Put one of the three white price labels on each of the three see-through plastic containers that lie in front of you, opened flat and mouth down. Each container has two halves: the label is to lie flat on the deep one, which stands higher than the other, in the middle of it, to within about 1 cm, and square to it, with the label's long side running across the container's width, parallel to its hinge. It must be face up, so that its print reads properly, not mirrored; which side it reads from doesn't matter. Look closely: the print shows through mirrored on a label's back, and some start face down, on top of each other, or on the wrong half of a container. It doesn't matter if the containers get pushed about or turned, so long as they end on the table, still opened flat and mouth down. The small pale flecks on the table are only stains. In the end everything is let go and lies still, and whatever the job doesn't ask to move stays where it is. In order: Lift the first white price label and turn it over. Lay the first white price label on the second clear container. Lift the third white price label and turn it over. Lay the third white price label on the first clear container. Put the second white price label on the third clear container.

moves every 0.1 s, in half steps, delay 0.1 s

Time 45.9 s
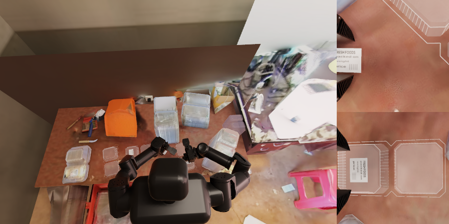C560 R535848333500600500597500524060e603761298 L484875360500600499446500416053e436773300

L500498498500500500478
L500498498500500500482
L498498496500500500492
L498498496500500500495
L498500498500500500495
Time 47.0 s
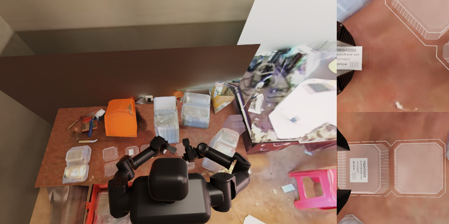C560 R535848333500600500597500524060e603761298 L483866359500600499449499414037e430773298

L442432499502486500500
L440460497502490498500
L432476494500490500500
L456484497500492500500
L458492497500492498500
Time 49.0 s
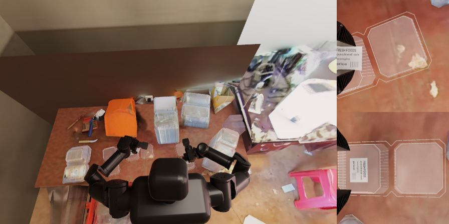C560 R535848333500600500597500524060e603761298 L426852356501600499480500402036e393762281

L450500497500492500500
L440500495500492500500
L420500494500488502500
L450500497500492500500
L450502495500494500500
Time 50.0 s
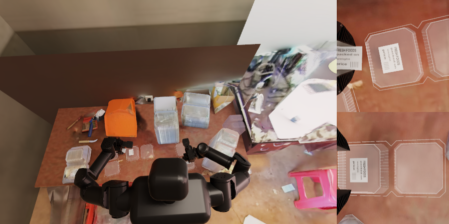C560 R535848333500600500597500524060e603761298 L398852354501600500494500400037e385755276

L432500496500488502500
L436500498500486500500
L432500496500484500500
L428500496500482502500
L438500497500484500500
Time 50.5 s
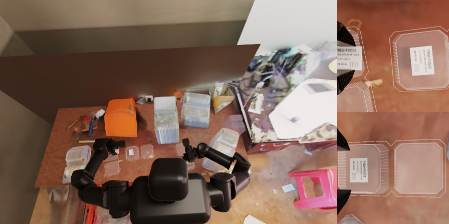C560 R535848333500600500597500524060e603761298 L382853353501600499505499400037e383753275

L464500501500490500500
L468502503502490500500
L468504503502488500500
L472502501500490500500
L480504502500490500500
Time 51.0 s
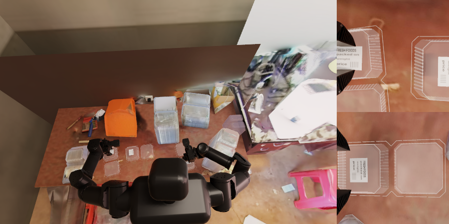C560 R535848333500600500597500524060e603761298 L371854352500600499516499401037e383752276

L484506502500490500500
L484506502500490500500
L488504504502494500500
L490506504502494500500
L494510502500492498500
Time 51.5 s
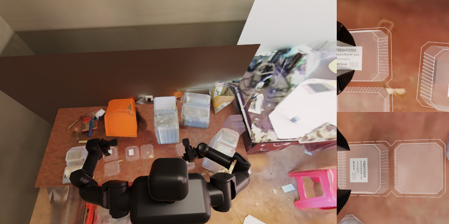C560 R535848333500600500597500524060e603761298 L367855352500600499523499403037e384753277

L496512502500492498500
L496510502502494500500
L498504502
hold
hold
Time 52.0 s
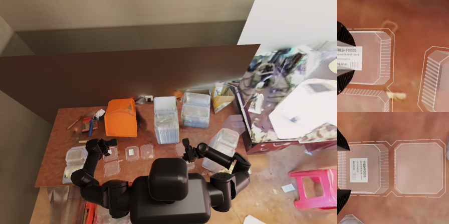C560 R535848333500600500597500524060e603761298 L366857352500600500527500404037e385754278

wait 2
L502508502
L500514502
L500512502500502498500
L498508502
L498508502
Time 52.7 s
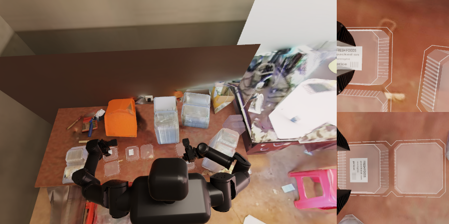C560 R535848333500600500597500524060e603761298 L366859352501600500527500404037e386755279

L500508502
L500506502
L500504502500500502514
L500502500500500502506
L500500500500502500511
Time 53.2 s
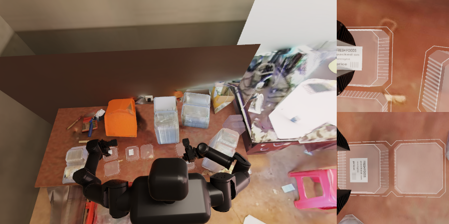C560 R535848333500600500597500524060e603761298 L366861352501600500527500404041e387756280

L500498500500502500506
L498500500500500500505
hold
hold
hold
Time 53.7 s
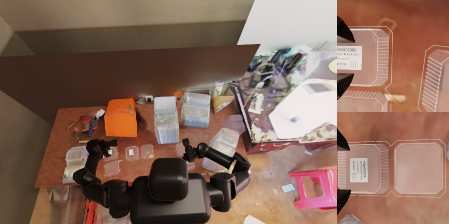C560 R535848333500600500597500524060e603761298 L366861352501600500527500404049e387755280

hold
L498472500
L496444500
L486430498
L486434496
L484440494
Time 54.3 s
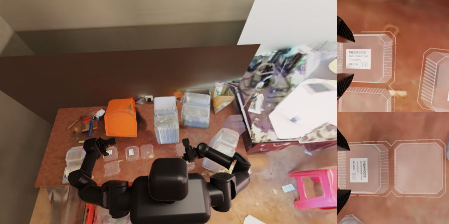C560 R535848333500600500597500524060e603761298 L365850352501600500526500404049e382751276

L484446494
L490470494
L496490496
L502502496
hold
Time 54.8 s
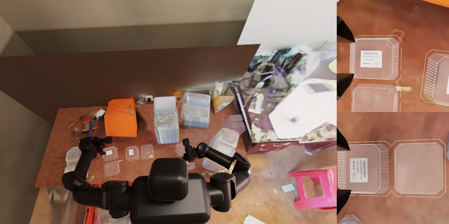C560 R535848333500600500597500524060e603761298 L362842352501600501526500404049e378746273

hold
hold
hold
hold
hold
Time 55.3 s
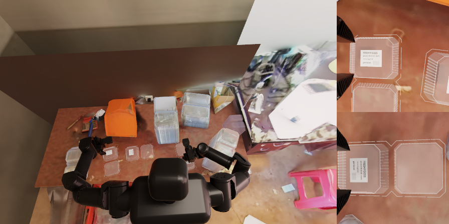C560 R535848333500600500597500524060e603761298 L362842351501600500526500404049e378746273

hold
hold
hold
hold
hold
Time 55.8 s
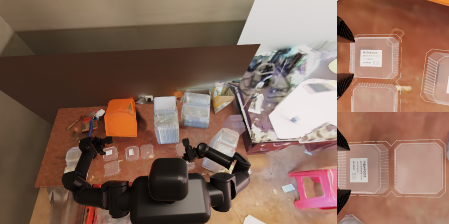C560 R535848333500600500597500524060e603761298 L362842351501600500526500404049e378746273

hold
hold
hold
hold
hold
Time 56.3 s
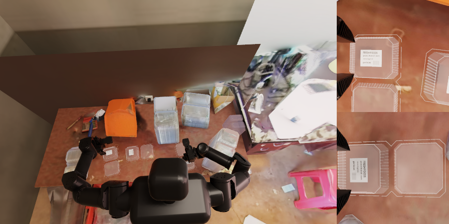C560 R535848333500600500597500524060e603761298 L362842351501600500526500404049e378746273

done
